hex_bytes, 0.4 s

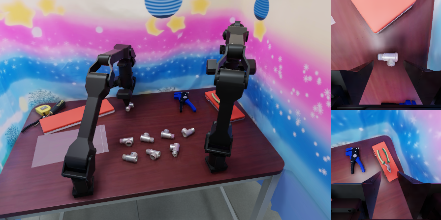R 265 474 907, 13 88 46, 99 -7 -14, 37. L -175 628 969, 0 100 -3, 4 3 100, 70. Camera 676, 0 58 82, 100 0 0

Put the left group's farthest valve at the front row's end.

8008008008008008008DB8297E687F8008008002F8
